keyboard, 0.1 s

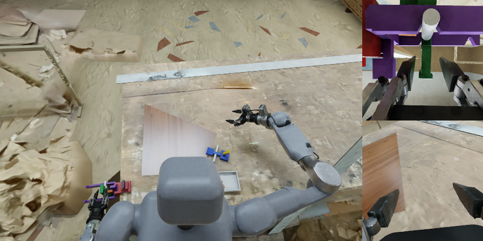R 329 993 735, -69 54 49, 58 -1 82, 87. L -408 1122 308, -14 42 90, -99 1 -16, 39. Camera 1141, 2 82 57, 100 -2 0

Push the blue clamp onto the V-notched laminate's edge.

R> x1 L> d4 r21 e2 l1 z33
